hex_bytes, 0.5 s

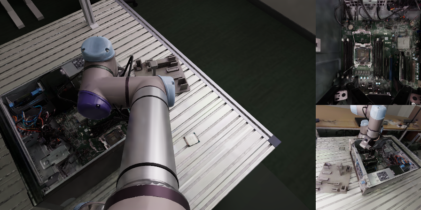R -145 703 380, 0 100 0, -62 0 79, 83. Camera 824, 1 87 49, 100 -1 0

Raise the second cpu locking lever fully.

8047F397C803802809963
